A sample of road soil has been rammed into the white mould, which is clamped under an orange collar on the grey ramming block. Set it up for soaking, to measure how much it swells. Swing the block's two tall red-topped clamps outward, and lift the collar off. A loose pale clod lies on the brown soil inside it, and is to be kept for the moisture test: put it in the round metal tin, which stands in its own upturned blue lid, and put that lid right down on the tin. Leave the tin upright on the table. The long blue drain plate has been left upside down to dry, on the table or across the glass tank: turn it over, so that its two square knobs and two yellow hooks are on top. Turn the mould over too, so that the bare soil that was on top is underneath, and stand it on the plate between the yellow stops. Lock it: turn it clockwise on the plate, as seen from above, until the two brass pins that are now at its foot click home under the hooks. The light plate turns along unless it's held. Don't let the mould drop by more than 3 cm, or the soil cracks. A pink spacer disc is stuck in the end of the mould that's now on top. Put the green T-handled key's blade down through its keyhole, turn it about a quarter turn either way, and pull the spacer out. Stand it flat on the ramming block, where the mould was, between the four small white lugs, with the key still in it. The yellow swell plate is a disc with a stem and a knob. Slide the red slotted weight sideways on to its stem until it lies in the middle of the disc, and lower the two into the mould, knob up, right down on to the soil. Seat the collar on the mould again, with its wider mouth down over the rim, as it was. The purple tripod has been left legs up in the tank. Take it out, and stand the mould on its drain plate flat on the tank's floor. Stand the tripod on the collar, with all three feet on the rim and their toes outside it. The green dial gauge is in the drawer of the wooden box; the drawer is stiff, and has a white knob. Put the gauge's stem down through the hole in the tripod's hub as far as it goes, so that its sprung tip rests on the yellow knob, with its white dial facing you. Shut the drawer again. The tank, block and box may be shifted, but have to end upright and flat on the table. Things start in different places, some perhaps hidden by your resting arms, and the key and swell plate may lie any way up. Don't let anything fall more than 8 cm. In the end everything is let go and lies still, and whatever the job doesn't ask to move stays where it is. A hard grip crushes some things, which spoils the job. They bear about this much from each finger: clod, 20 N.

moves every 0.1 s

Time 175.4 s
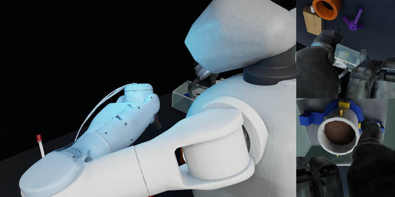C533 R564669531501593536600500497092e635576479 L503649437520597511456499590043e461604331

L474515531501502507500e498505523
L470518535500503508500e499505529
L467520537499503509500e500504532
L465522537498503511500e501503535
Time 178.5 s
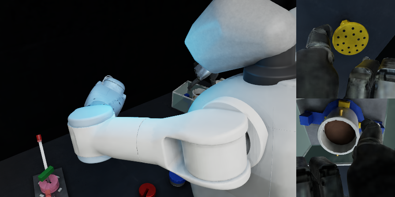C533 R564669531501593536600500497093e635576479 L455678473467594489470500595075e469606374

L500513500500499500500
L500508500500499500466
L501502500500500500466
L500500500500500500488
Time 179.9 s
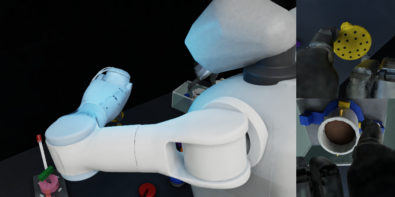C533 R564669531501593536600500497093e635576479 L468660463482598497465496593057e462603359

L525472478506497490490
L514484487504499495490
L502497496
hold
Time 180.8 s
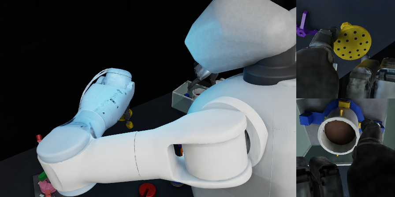C533 R564669531501593536600500497093e635576479 L478656458499600504463496593057e461605350

L534523494504502478490e504518487
L540523492506502473490e506522484
L543520490508501469490e507525479
L541516488510499467490e510526475
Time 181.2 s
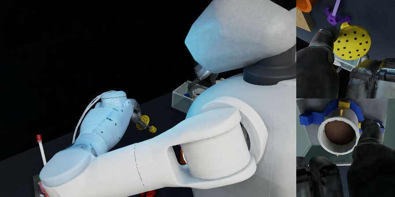C533 R564669531501593536600500497093e635576479 L495664455540590515465501594057e464614342

L536511487512496466490e512525472
L527505485513493467490e513523469
L516502483514490470490e514520468
L505501481514487473490e515516467
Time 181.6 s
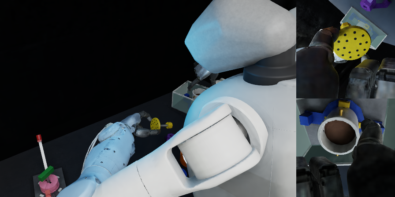C533 R564669531501593536600500497093e635576479 L505665449573557538454499589057e469623330

L496502479513485477490e515513468
L490503478512484482490e515509470
L486504476510484486490e514506473
L484505477508485489490e512503476
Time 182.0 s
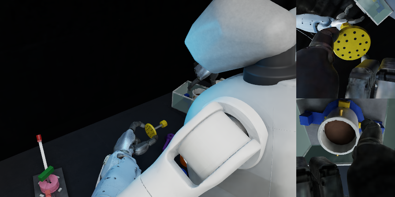C533 R564669531501593536600500497093e635576479 L500666439572529563434499575057e475627318

L485506479506487493490e509501481
L489505484504490496490e507500486
L494503490502494497490e504500492
L498501496e501500497
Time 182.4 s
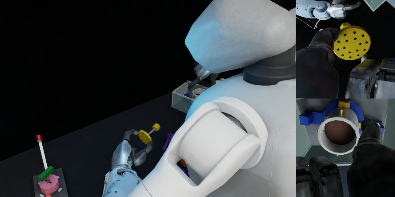C533 R564669531501593536600500497093e635576479 L496667434565522573425499567057e478627313

hold
hold
hold
hold
R492487488496502501460
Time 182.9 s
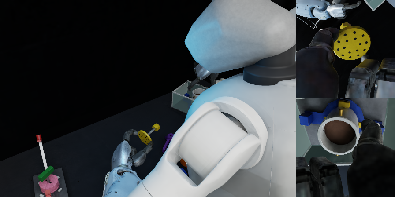C533 R563668530501594534600500496082e635576479 L496667434565522573425499566057e478627313

R484475475491504503460
R481470471490504504471
R481471471490504503490
R489483484494502501500e500490497
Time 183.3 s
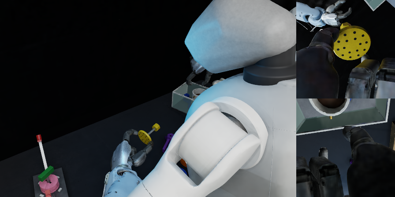C533 R556657519499598521599503491041e638573477 L496667434565522573425499566057e478627313

R498496497e497493499
hold
hold
hold
R498501497499501501500e501501500
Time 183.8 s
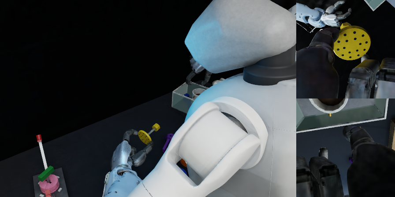C533 R555656519499598520599503490041e637572477 L496667434565522573425499566057e478627313

R494504491497501502500e499504501
R488508484494500503500e497507503
R481511476490500504500e494510505
R476513468486501506500e492513506
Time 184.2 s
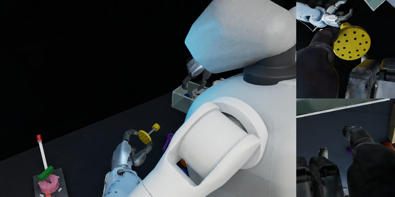C533 R549660511493599509599508489041e636575478 L496667434565522573425499566057e478627313

R473514461483502507500e492516506
R471513456481503507500e492519506
R470512452479504507500e492522506
R470511449477505508500e492525505
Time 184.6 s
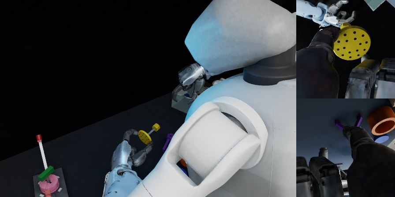C533 R536665491482596480597514480041e632584481 L496667434565522573425499566056e478627313

R471509449475506508500e493528504
R473505450473507507500e494530502
R475501452472508507500e496531500
R477499457471510507500e498532498
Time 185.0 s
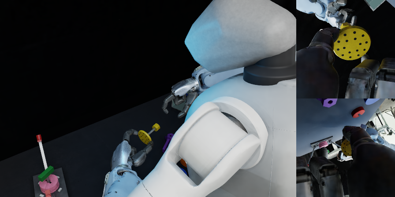C533 R525666471467578446592513462041e630597481 L496667434565522573425499566056e478627313

R480497463471511506500e500532496
R483496469472511504500e502531494
R486495475473511503500e503529492
R489496481474512503500e505527491
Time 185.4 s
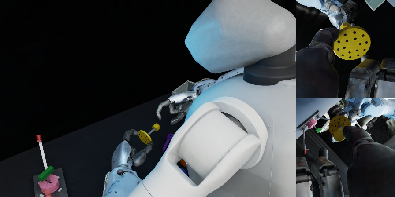C533 R518664459451548427583499444041e631609479 L496667434565522573425499566056e478627313

R492497488475512502500e507525489
R495498493477511501500e507523489
R497499496480510501500e507519489
R498499498484509501500e507515490
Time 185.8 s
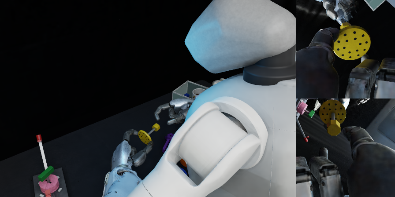C533 R516663456438523425573481434041e634618475 L496667434565522573425499566056e478627313

R500500500487507500500e506512492
R501501501490505500500e504508494
R500501500495503500500e502505497
Re501502499
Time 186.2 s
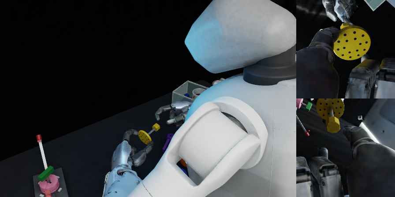C533 R516663457433514427569473432041e635621472 L496667434565522573425499566056e478627313

hold
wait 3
R497497497 L503497503
R495495495500499501500 L505495506
R494494494 L506494507
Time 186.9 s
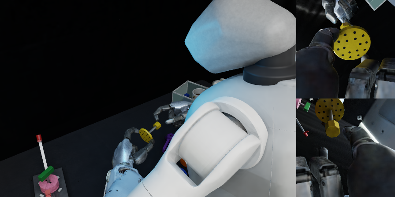C533 R514662455434513426569473433041e635622472 L497666435565522573425499566056e478628313

R494494493 L506493506
R493494493501500501500 L506493506
R493494494 L506494507
R496496497500500501468 L504496504
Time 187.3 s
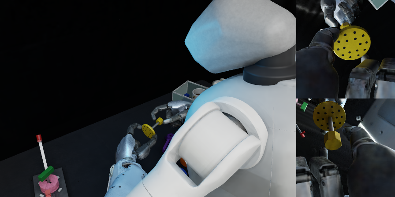C533 R512660452434513426570475433031e633622473 L500663438565521573425499566056e478628314

R499498499500500501468
R500500500500500501490
R500500500500500500490 L500501500500500500491
R500500500500500500490 L500501500500500500491
